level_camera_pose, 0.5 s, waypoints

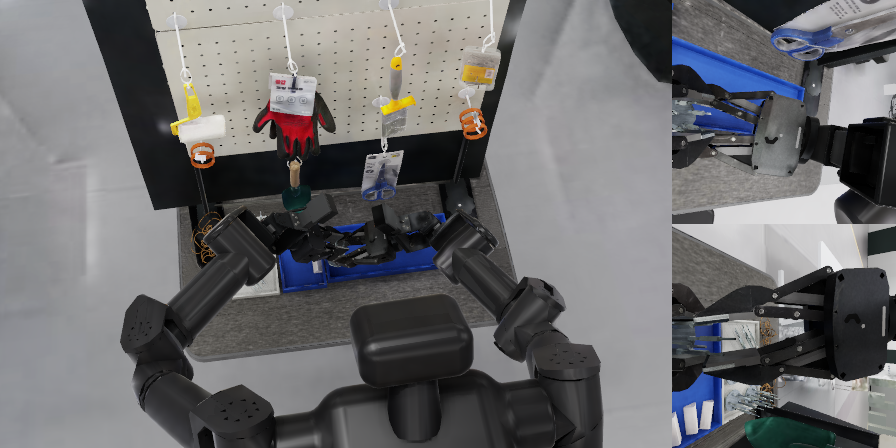R 4 1635 772, -91 41 -8, -10 -4 99, 30. L 3 1594 772, 67 71 22, 31 0 -95, 27. Camera 1761, 0 89 46, 100 0 0
R501909443409541492490496599030 L501899443567571522531500405027

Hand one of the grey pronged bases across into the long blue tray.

R501909443409541493491497600000 L501898443567571522531500405044
